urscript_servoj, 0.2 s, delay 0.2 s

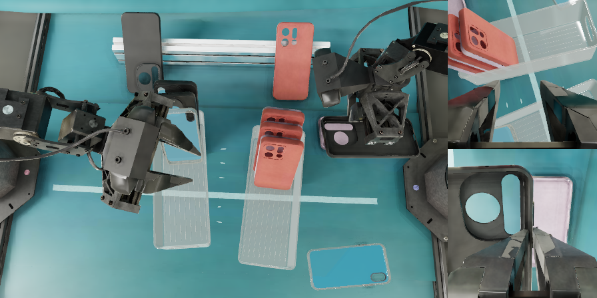R joints -30 -21 40 11 66 -39, 98 -234 143, -9 15 -98, 99 9 -8, 2. L joints -2 -15 27 -5 30 21, -25 36 249, -7 -75 -66, -95 26 -19, 33. Camera -158 -31 790, 28 3 -96, 4 -100 -2
servoj([-0.5163, -0.3748, 0.7018, 0.1849, 1.1598, -0.6736]) # right
rq_move(248) # right
servoj([-0.0367, -0.2672, 0.4658, -0.0856, 0.5239, 0.3622]) # left
rq_move(133) # left

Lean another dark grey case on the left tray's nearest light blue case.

servoj([-0.3632, -0.4373, 0.6301, 0.2870, 1.1985, -0.7213]) # right
rq_move(255) # right
servoj([-0.2368, -0.3570, 0.4952, 0.2697, 0.5527, 0.1548]) # left
rq_move(130) # left
